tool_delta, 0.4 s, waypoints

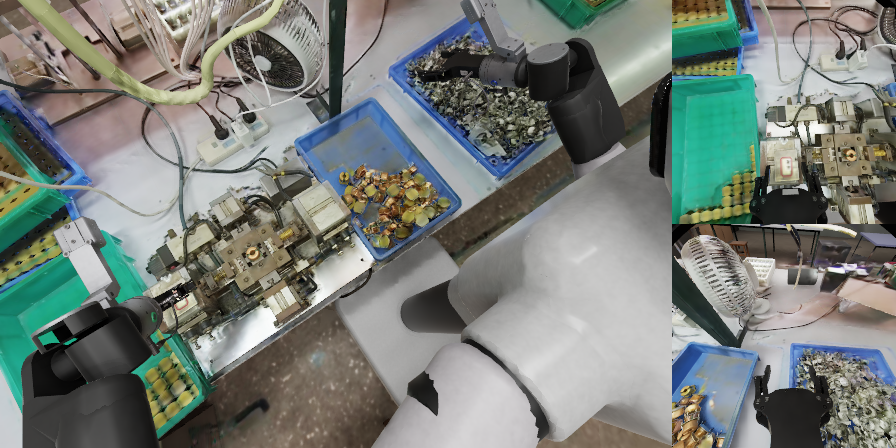R 225 607 579, -53 59 61, 74 -2 67, 70. L -297 608 56, -18 95 26, 83 0 56, 58. Camera 736, 0 95 31, 100 0 0

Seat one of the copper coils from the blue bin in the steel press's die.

L497501507500500498501
